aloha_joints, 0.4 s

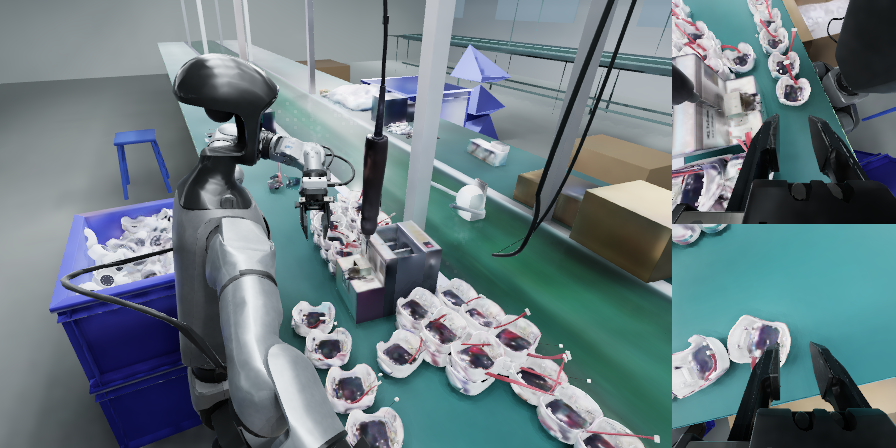R joints 8 -82 21 64 82 13 58, 127 -515 63, 59 -7 -81, -24 -97 -9, 31. L joints -79 95 -70 -28 -54 11 -65, 180 88 160, -22 -68 -70, -95 30 1, 31. Camera -50 -572 583, 34 80 -50, 92 -39 0
[-1.384, 1.651, -1.230, -0.490, -0.942, 0.197, -1.142, 0.39, 0.147, -1.424, 0.362, 1.116, 1.428, 0.223, 1.018, 0.39]

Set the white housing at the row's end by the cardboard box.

[-1.384, 1.651, -1.230, -0.490, -0.942, 0.197, -1.142, 0.40, 0.334, -1.523, 0.305, 0.986, 1.596, 0.228, 0.993, 0.40]
